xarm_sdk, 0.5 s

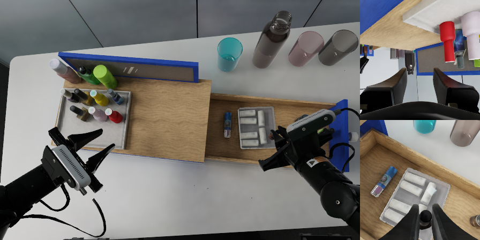R 295 -197 140, 65 22 -73, 39 -92 7, 12. L 284 210 211, 58 -67 -47, 78 63 6, 37. Camera 196 -1 780, 22 6 -97, -4 -100 -7
right.set_servo_cartesian([295.1, -196.5, 140.3, 174.9, -42.7, 26.3])
right.set_gripper_position(105)
left.set_servo_cartesian([284.5, 210.3, 210.7, 172.6, 61.6, 122.5])
left.set_gripper_position(318)

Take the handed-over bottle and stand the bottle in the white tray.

right.set_servo_cartesian([298.1, -61.9, 194.4, 169.2, -44.1, 66.9])
right.set_gripper_position(46)
left.set_servo_cartesian([285.0, 77.8, 189.9, 161.5, 57.6, 83.6])
left.set_gripper_position(383)
